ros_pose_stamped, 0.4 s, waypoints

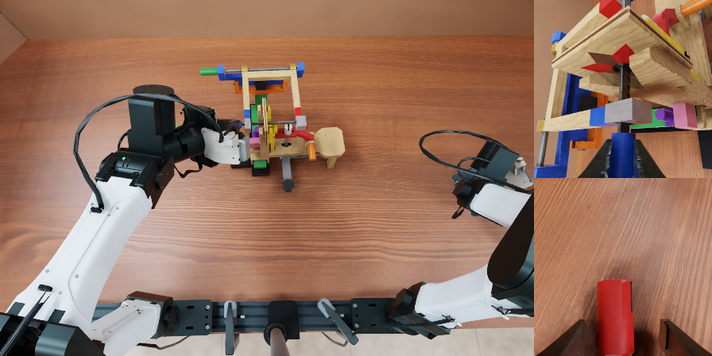R 276 -494 20, 21 -63 -74, -95 -30 -1, 47. L 360 93 209, 54 -64 -55, -72 -1 -69, 14. Camera 62 30 787, 31 0 -95, -1 -100 0
right_pose: {position: {x: 0.2759, y: -0.4936, z: 0.0197}, orientation: {x: 0.753, y: -0.553, z: 0.291, w: 0.207}}
right_gripper: {position: 0.0473}
left_pose: {position: {x: 0.3596, y: 0.0930, z: 0.2085}, orientation: {x: -0.527, y: 0.703, z: -0.476, w: 0.024}}
left_gripper: {position: 0.0135}

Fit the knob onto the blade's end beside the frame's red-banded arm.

right_pose: {position: {x: 0.2826, y: -0.4950, z: 0.0140}, orientation: {x: 0.758, y: -0.550, z: 0.293, w: 0.193}}
right_gripper: {position: 0.0477}
left_pose: {position: {x: 0.3594, y: 0.0929, z: 0.2083}, orientation: {x: -0.530, y: 0.701, z: -0.477, w: 0.030}}
left_gripper: {position: 0.0012}
